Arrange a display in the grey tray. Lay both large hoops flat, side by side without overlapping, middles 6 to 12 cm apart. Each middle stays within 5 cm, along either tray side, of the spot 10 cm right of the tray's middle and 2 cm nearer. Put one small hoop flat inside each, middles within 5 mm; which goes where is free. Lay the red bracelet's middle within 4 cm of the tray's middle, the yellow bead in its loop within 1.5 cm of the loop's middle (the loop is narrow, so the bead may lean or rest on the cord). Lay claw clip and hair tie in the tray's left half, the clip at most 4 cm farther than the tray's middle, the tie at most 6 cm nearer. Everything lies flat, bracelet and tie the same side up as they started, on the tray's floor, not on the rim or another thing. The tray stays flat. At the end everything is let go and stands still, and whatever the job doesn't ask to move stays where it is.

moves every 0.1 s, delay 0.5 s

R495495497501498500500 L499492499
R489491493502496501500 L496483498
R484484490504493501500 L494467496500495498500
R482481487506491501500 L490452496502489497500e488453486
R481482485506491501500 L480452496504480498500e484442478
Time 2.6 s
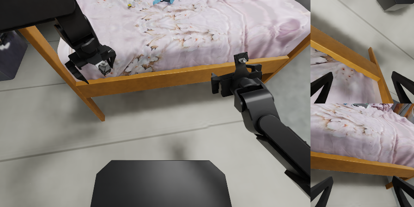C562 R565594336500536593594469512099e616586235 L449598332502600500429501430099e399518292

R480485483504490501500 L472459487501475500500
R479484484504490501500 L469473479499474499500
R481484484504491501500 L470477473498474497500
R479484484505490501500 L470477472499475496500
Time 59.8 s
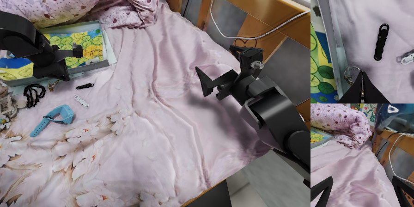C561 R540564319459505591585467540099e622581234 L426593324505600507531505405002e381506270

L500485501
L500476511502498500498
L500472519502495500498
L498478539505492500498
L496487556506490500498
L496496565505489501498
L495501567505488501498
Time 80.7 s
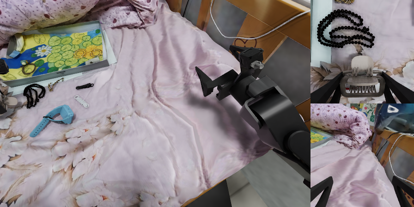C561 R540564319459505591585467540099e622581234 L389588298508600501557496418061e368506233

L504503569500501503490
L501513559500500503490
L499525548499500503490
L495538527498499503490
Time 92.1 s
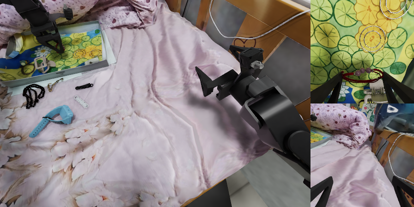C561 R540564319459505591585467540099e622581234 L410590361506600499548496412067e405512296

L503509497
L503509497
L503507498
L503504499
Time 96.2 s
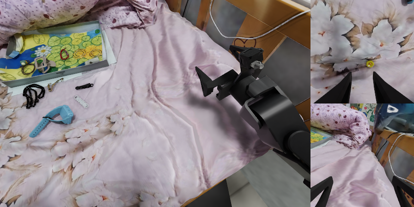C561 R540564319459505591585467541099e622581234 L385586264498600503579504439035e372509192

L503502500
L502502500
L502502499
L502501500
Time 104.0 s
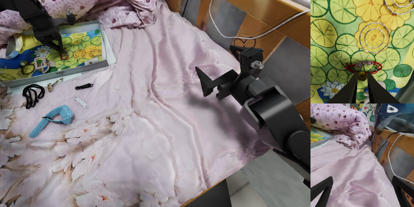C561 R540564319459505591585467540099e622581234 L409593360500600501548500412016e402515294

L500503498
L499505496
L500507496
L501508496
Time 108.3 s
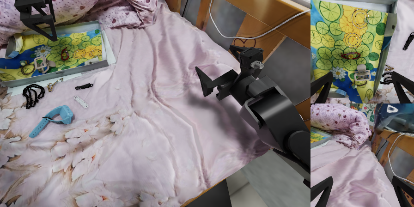C561 R540564319459505591585467540099e622581234 L421568353500600501537501407099e397498286

hold
hold
hold
hold
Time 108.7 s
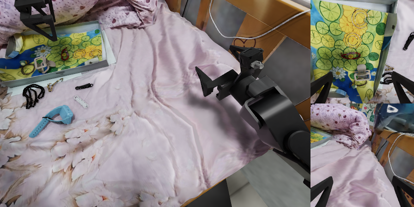C561 R540564319459505591585467540099e622581234 L421568353500600501537501407099e397498286

hold
hold
hold
hold
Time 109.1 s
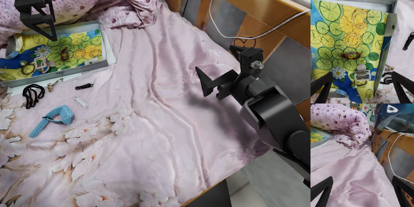C561 R540564319459505591585467540099e622581234 L421568353500600501537501407099e397498286

done
